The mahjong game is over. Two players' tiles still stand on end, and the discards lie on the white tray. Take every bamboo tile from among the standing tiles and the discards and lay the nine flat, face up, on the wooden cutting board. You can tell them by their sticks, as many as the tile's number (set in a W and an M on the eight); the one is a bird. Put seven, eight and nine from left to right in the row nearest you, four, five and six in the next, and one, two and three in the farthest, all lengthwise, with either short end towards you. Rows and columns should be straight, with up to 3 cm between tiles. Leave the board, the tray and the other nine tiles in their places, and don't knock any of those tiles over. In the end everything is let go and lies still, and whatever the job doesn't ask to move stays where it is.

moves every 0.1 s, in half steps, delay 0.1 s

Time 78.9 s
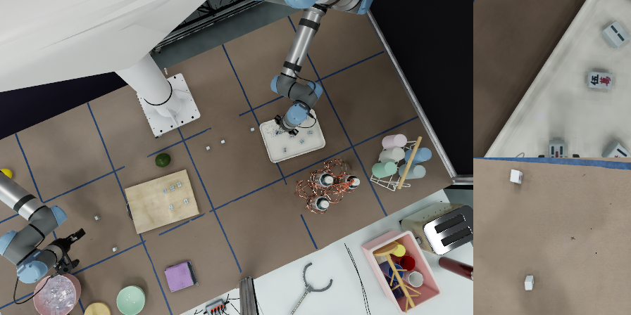C584 R306817193488597523412500452088 L555845321500600500577500436029

L500522503
L499510501
L497504500499500499471
L496502499499500499471
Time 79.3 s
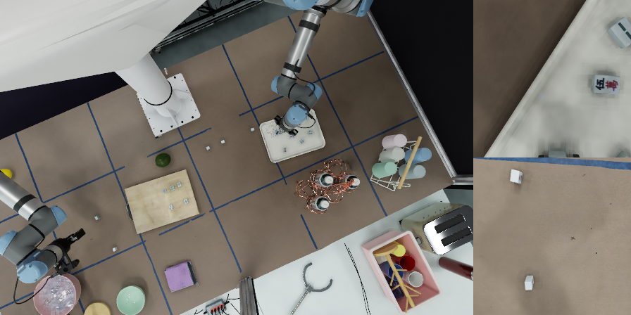C584 R306817193488597523412500452088 L555848322500600500577500436029

L496500499500500500471
hold
L497498500500500500484
L497498500500500500485
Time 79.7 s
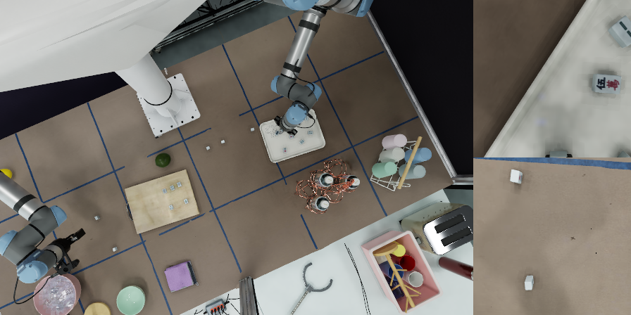C584 R306817193488597523412500452088 L555848322500600500577500436015

L500498500500500500485
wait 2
L500472500
L497444497500502500490
L467418477500516500490
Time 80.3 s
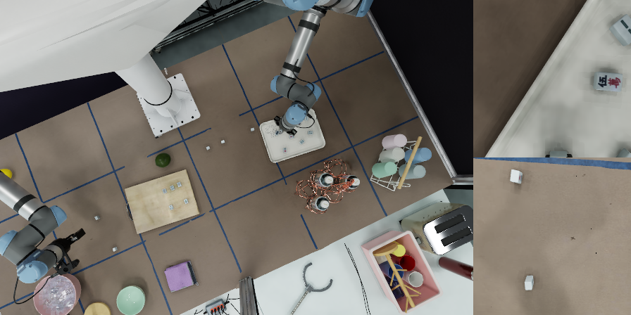C584 R306817193488597523412500452088 L554847322500600500577500436015

L435402459500528500490
L390416430500548500490
L354434408500562500490
L329458393500572500490
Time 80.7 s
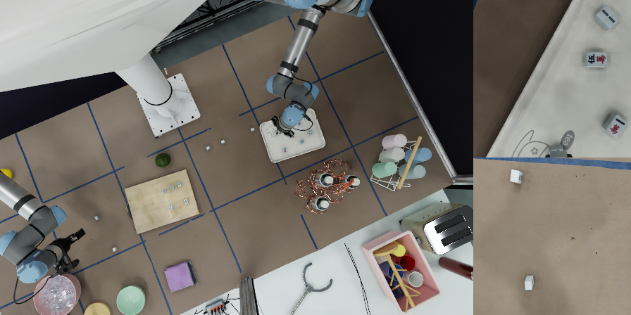C584 R306817193488597523412500452088 L548837317500600500570500429015

L312476385500578500490
L303488380500582500490
L300494377500584500490
L299498376500584500490
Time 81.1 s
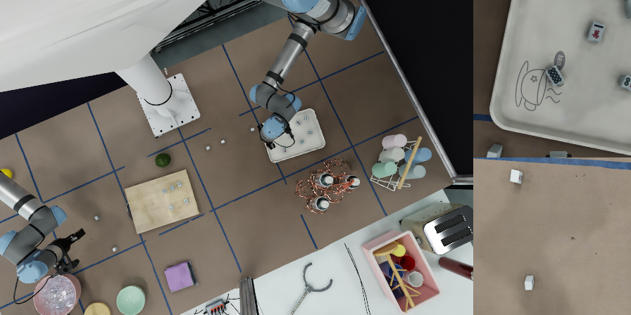C584 R306817193488597523412500452088 L526833304500600500544500410015

L299502376500584500490
L297502377500584500490
L297502377500584500490
L296502376500584500490
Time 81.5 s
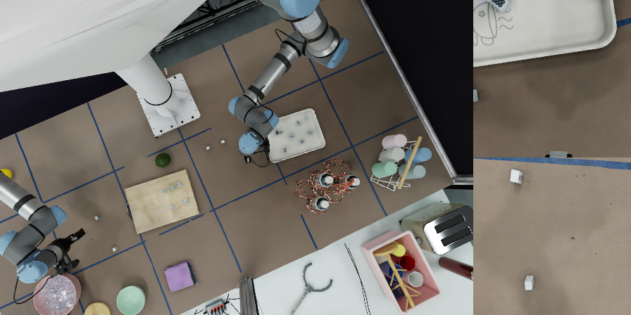C584 R306817193488597523412500452088 L502834289500600500511500401015

L296502376500584500490
L296502376500584500490
L296502376500584500490
L296502376500584500490
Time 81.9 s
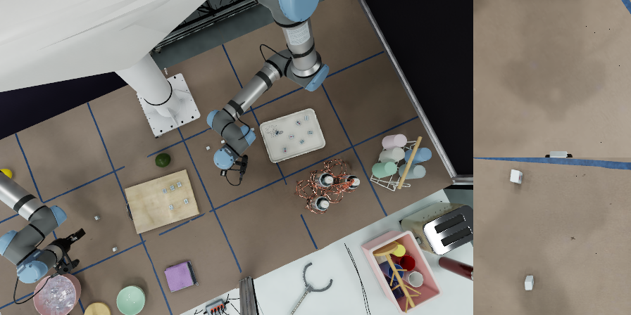C584 R306817193488597523412500452088 L478834274500600500476500403016

L296502376500584500490
L296504376500584500490
L296504376500584500490
L296506376500584500490
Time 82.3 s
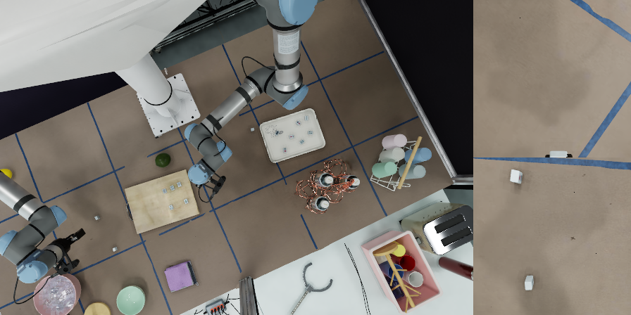C584 R306817193488597523412500452088 L454834259500600500444500417016

L296508376500584500490
L312518385500578500490
L326528396500572500490
L367542420500554500490
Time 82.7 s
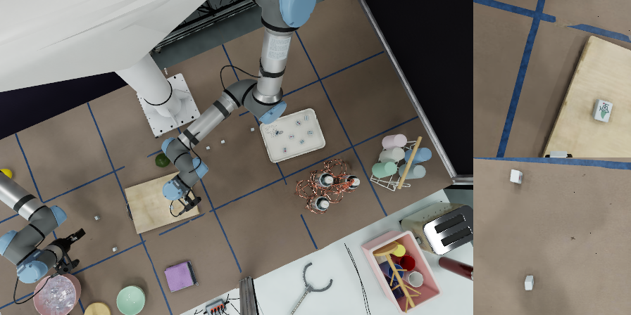C584 R306817193488597523412500452088 L430836244500600500419500441016

L403554443500540500490
L439554465500524500490
L465548481500514500490
L480534492500508500490
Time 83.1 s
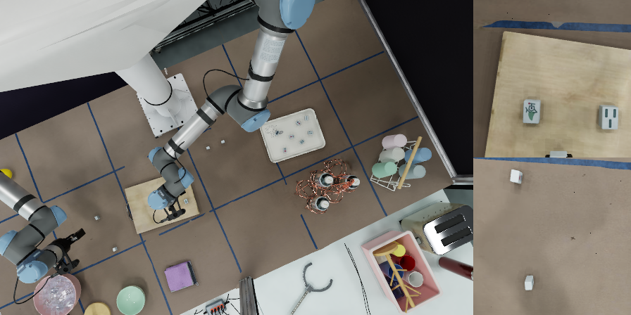C584 R306817193488597523412500452088 L417842236500600500410500457016

L490522496
L493512499
L496506499
L496502499
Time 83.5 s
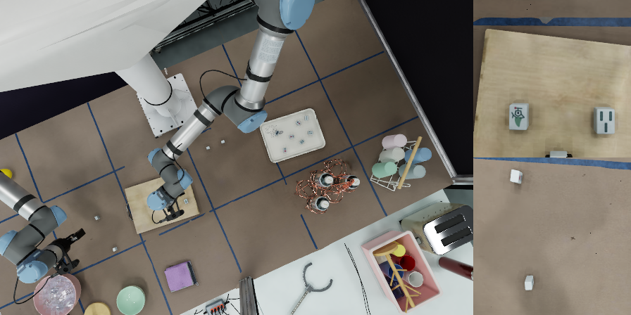C584 R306817193488597523412500452088 L416845235500600500409500459016

L497502500
hold
hold
hold
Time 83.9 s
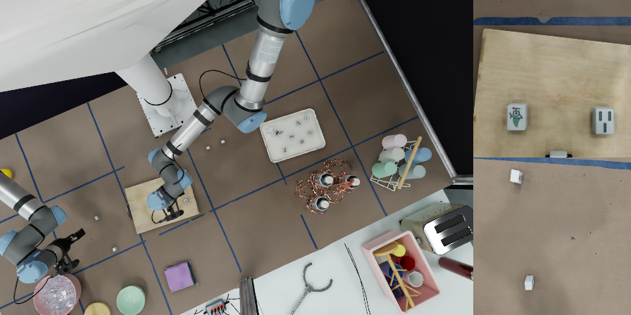C584 R306817193488597523412500452088 L415845235500600500409500459016

hold
L500498500500500500514
L500498500500500500513
L509472503500498500513
L517446508500494500513
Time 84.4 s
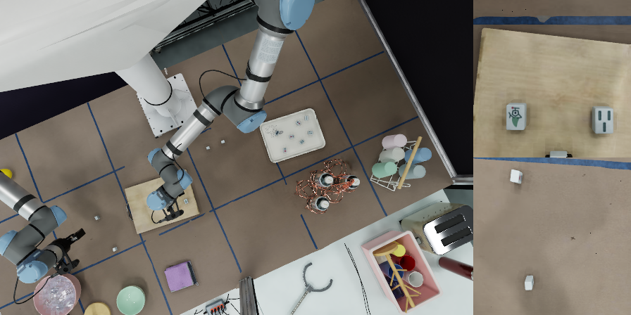C584 R306817193488597523412500452088 L415845235500600500409500459018

L565438527500478500508
L616438545500464500500
L662454563500448500500
L695468578500438500500
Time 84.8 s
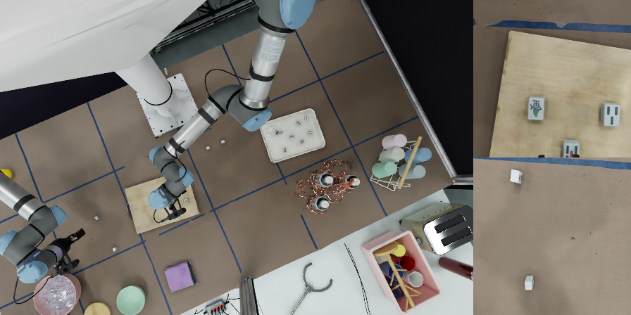C584 R306817193488597523412500452088 L420838238500600500412500453029

L717482587500432500500
L728490592500428500500
L733496596500426500500
L737500597501424499500
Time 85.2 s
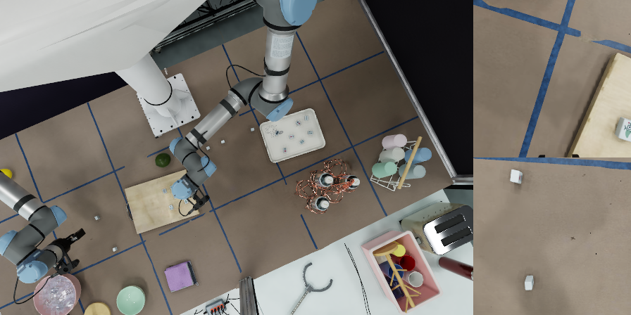C584 R306817193488597523412500452088 L444836247499600500427500431028

L737500597501424499500
L737502597501424499500
L736502599500424500500
L734502598500424500500
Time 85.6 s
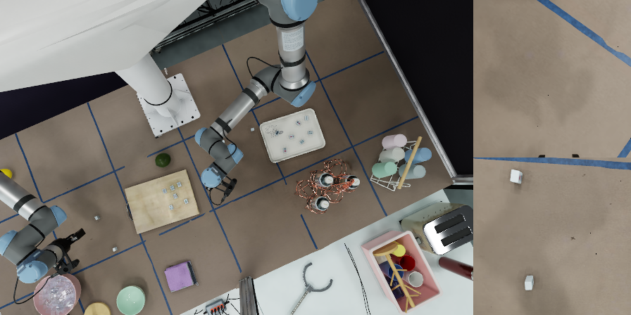C584 R306817193488597523412500452088 L472836259500600500452500412028

L734502598500424500500
L734502598500424500500
L734502598500424500500
L734502598500424500500
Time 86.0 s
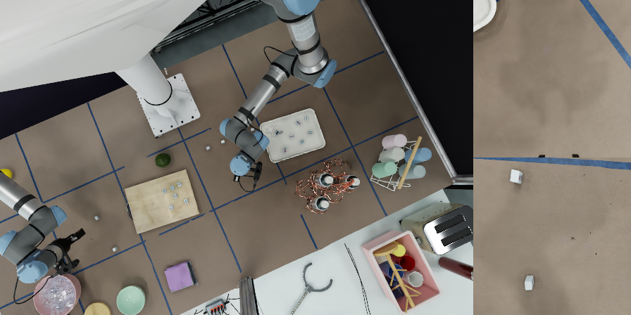C584 R306817193488597523412500452088 L500837271500600500481500402028

L733502599500424500500
L733502599500424500500
L733502599500424500500
L733502599500424500500
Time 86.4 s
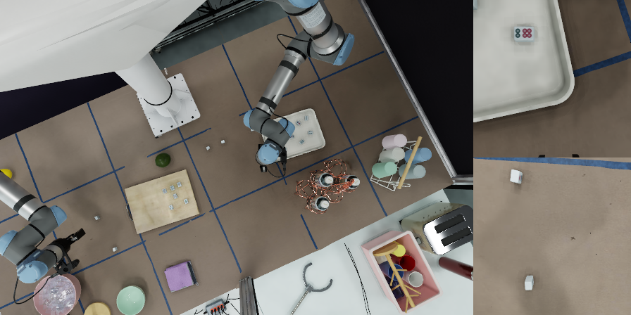C584 R306817193488597523412500452088 L528838282500600500513500401028

L731502598500426500500
L729502598500426500500
L709502590500432500500
L688502582500440500500
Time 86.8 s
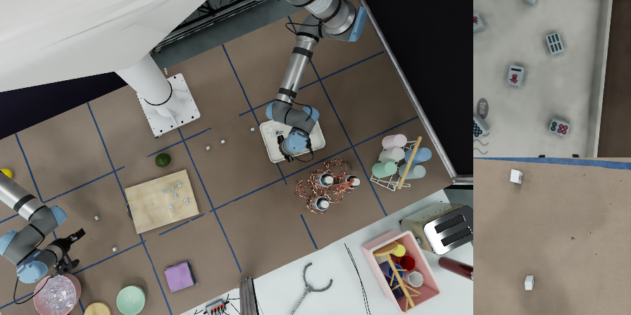C584 R306817193488597523412500452088 L555838293500600500542500409028

L648502564500452500500
L614502551500462500500
L575500534500476500500
L548500522500484500500
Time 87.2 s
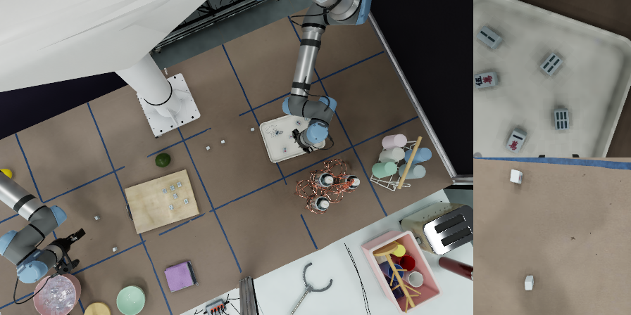C584 R306817193488597523412500452088 L574838301499600500560500420028

L529500513500492500500
L517500508
L510500504
L507500504
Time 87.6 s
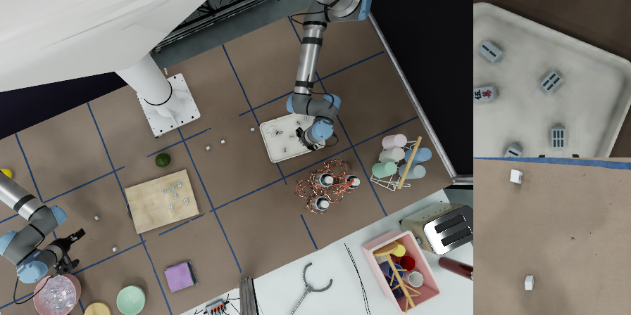C584 R306817193488597523412500452088 L578838303499600500564500423028

L506500503
hold
hold
hold
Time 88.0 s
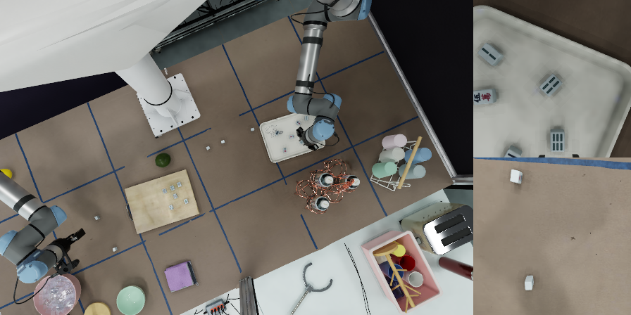C584 R306817193488597523412500452088 L578838303499600500564500423028

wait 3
L501524501
L504546504
L504562507
L504572507
L503558506
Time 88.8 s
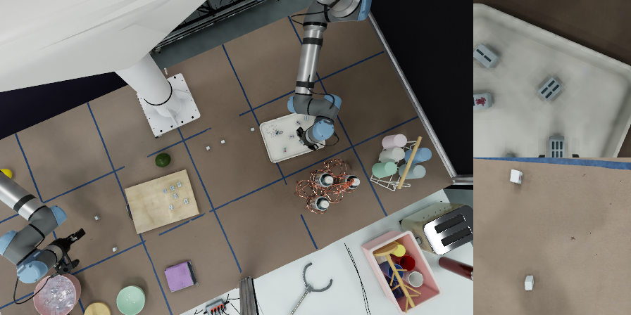C584 R306817193488597523412500452088 L579842304499600500564500423028

L502542504
L500524503
L499512501
L497504500500500500472
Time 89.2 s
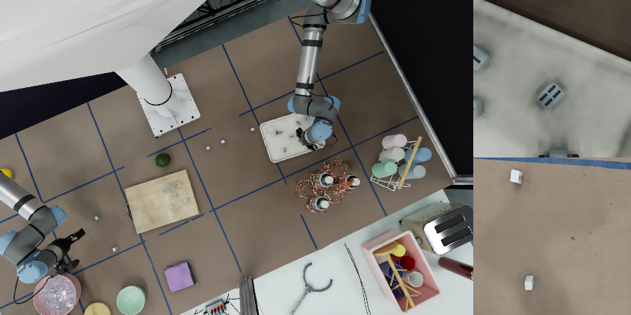C584 R306817193488597523412500452088 L580848305499600500564500423028

L497500500500500500472
L499500499500500500472
hold
L499500499500500500484
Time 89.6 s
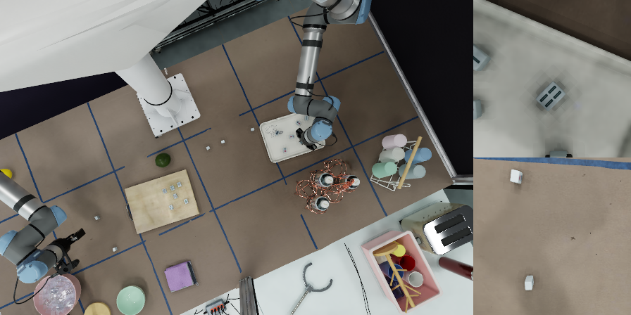C584 R306817193488597523412500452088 L580848305499600500564500423016

L499500499500500500484
L496470499500500500484
L491440497
L453414481500514500490
L418398465500526500490
L368414445500542500490
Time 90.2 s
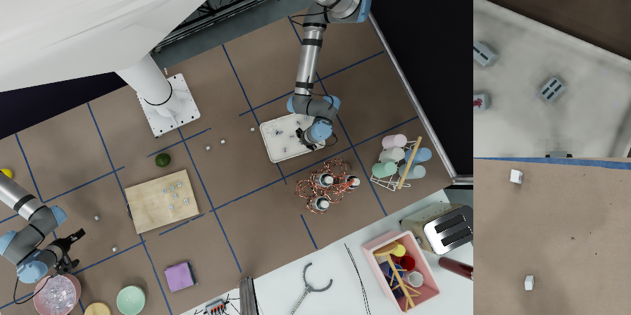C584 R306817193488597523412500452088 L578843304500600500563500423016

L330434427499552499490
L302458417499560499490
L284474412500566500490
L277486408500568500490
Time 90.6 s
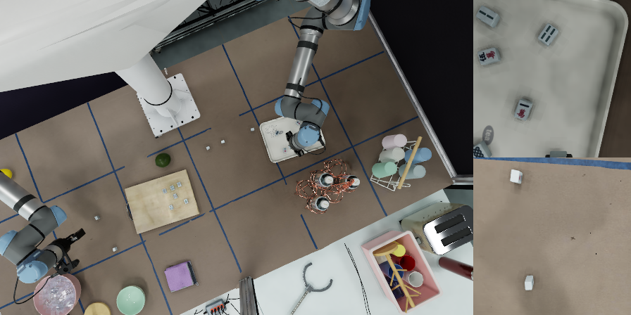C584 R306817193488597523412500452088 L560834296500600500547500412016

L273492406500570500490
L270496407500570500490
L270498407500570500490
L270500407500570500490
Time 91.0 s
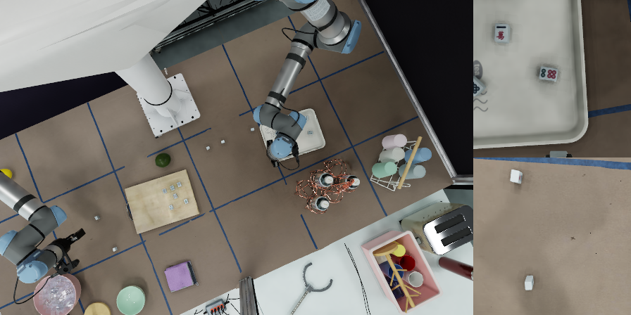C584 R306817193488597523412500452088 L533833284500600500520500402016

L272502408500570500490
L272502408500570500490
L272500408500570500490
L270500407500570500490
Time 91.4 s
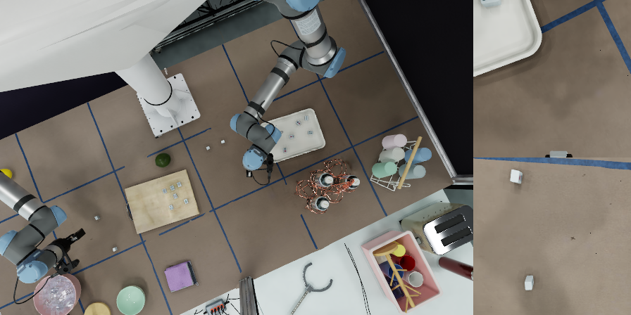C584 R306817193488597523412500452088 L506834273500600500491500400016

L270500407500570500490
L271500405500570500490
L271500405500570500490
L271502405500570500490
